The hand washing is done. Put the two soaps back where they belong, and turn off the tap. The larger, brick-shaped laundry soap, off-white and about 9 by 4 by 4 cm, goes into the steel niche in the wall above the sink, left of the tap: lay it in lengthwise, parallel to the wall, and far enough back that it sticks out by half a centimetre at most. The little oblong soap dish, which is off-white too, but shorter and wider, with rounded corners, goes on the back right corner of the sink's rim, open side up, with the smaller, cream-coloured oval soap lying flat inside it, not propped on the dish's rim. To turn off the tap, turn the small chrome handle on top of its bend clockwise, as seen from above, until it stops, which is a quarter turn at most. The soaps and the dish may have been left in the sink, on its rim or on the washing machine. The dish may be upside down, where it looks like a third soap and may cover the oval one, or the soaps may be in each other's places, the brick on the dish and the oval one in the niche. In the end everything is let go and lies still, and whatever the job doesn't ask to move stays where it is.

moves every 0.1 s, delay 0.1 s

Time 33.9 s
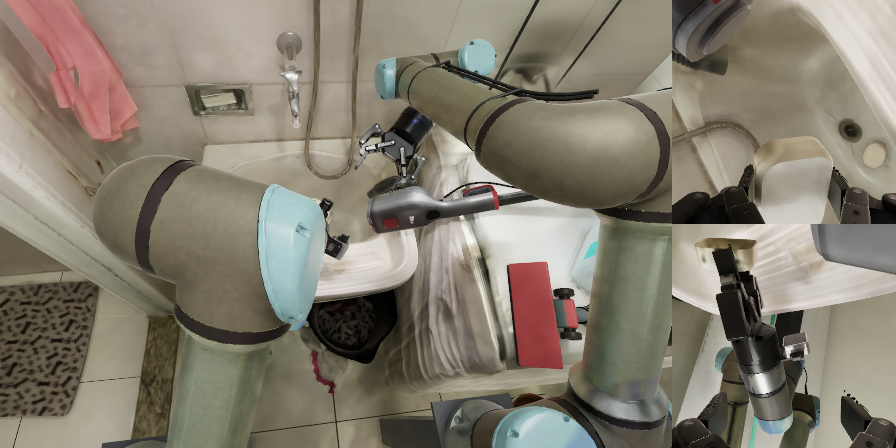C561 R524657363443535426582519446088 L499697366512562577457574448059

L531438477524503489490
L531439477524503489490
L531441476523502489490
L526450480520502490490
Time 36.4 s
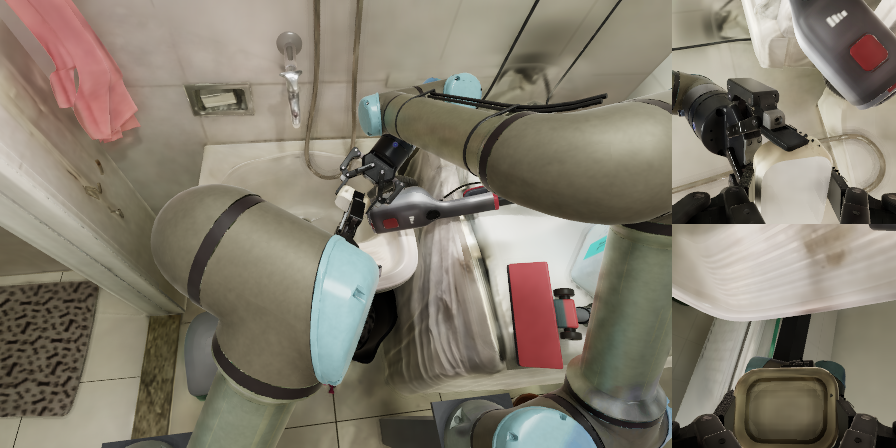C561 R512663351442539429581523446074 L515663354525518595474596489059

hold
hold
L500500500500500500517
L500500500500500500517
L500500500500500500517
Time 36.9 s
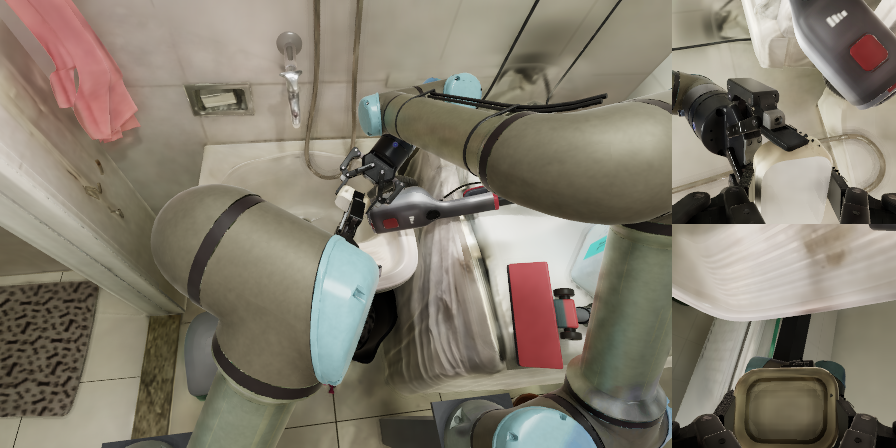C561 R512663351442539429581523446074 L515663354525518595474596489065

L500500500500500500510
L496497486
L492495472
R507499512503499499490 L481490464497500501512
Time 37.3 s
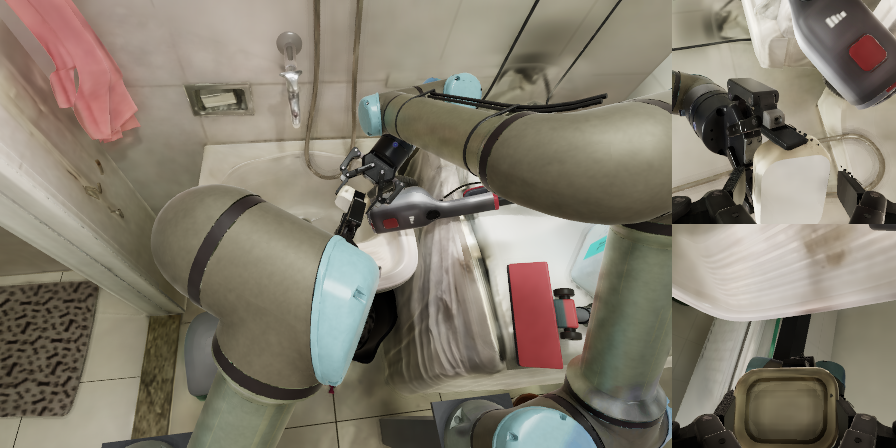C561 R512663351442539429581523446074 L514663350525518595474596489076

R515499524507498499490 L474486468495499501512
R519511542519494497490 L455480479489497503511
R519524549528491496490 L444478488484496505500
R518533557536488495490 L433474494481495506500
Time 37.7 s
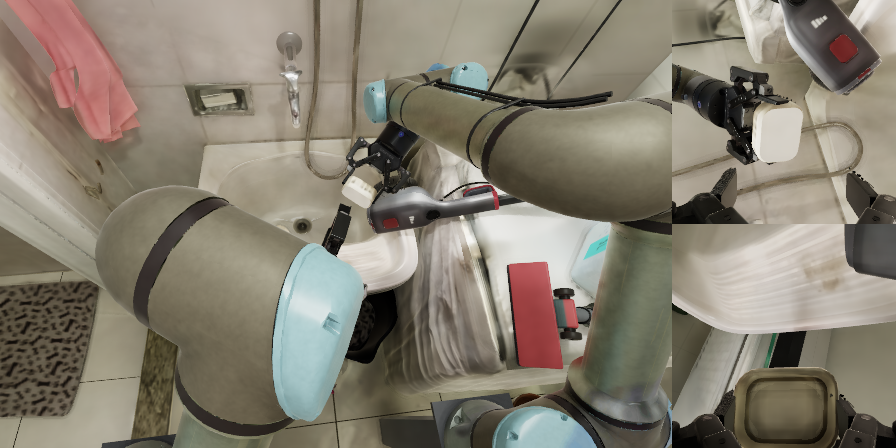C561 R518665363447554435585530457074 L500657341521530593471593476087

R518533558537487495490 L434474494481496506500
R519532561537487493490 L433474494482495506500
R518529561537487492490 L434474494481495506500
R520526562536487489490 L434475493481495506500
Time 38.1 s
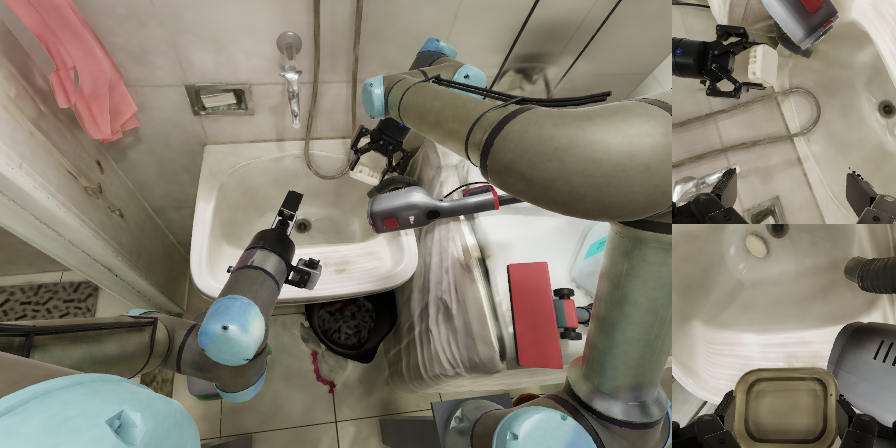C561 R524677385462583460592536487074 L477648339513553584467582453087

R520523562536486487490 L434474492481496505500
R520520564535487485490 L433474493482496506500
R520519563534487484490 L434473494482496506500
R519518561532488484490 L434474494481495506500
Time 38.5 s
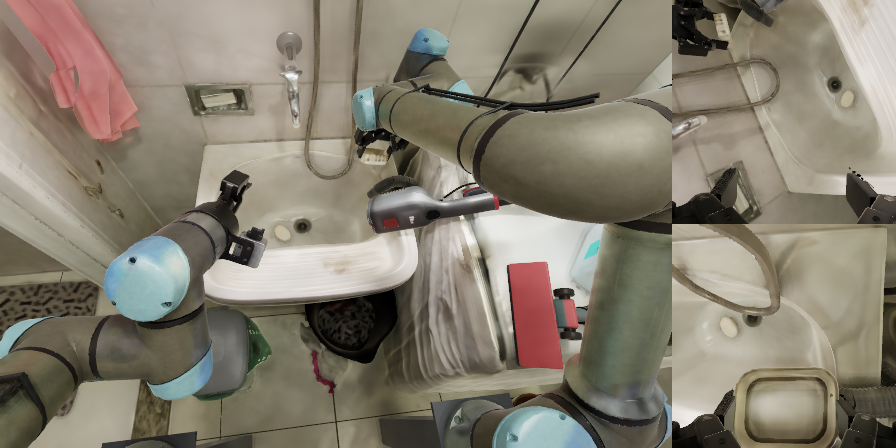C561 R532684408481598497597519516074 L453640336504572569464565433087

R518519557530489484490 L435475493481495506500
R514524543522492488490 L443478494484496505500
R510530531515494492490 L452482495487497505500
R506536516506497496490 L473489497493498502500
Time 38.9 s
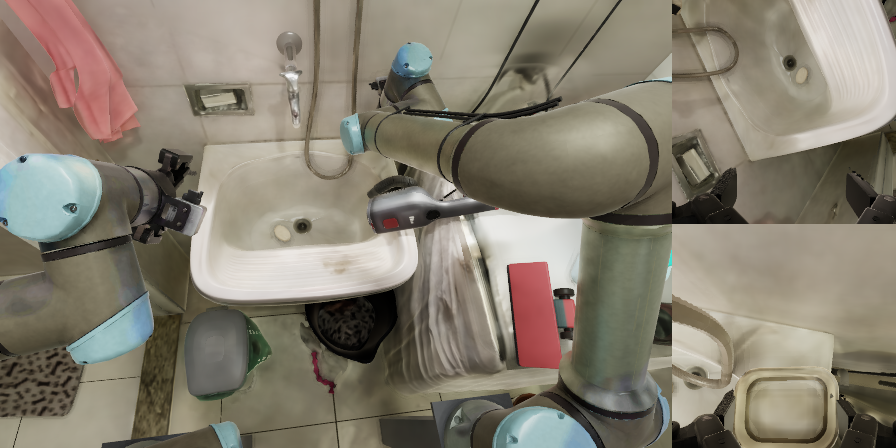C561 R537691425496597526596496529074 L432632334496585552465547419087

R504538509502499498490 L488495498497499501500
R502531503 L500500499
R501521503
R501512502
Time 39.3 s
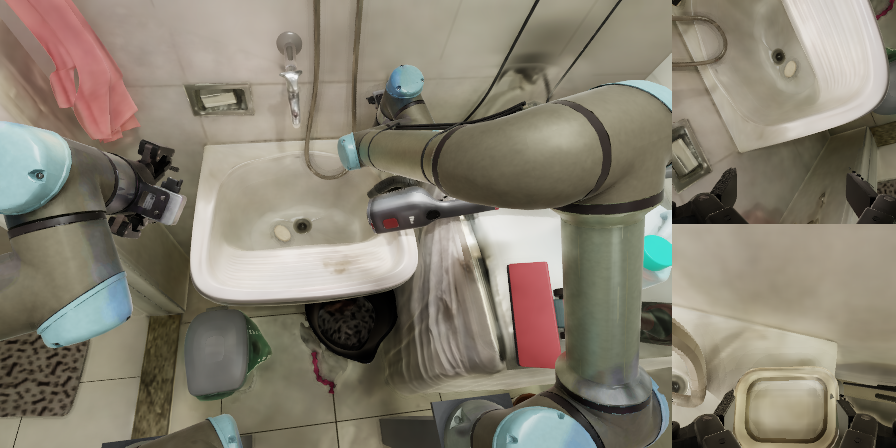C561 R538703427497596527595494530074 L429631334495587550465545418087

R501509501
R501506500
R501504500
R501502500
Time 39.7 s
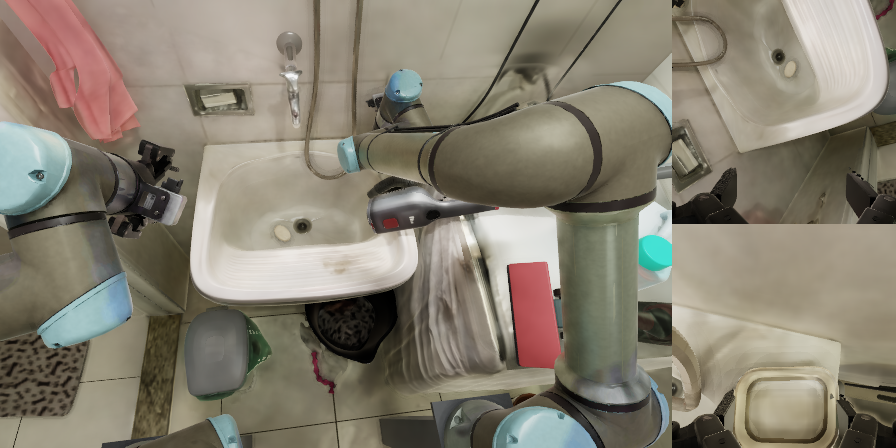C561 R538704427497596527595494530074 L429631334495587550465545418087

R501502500
R501502500
R501502500
hold
hold
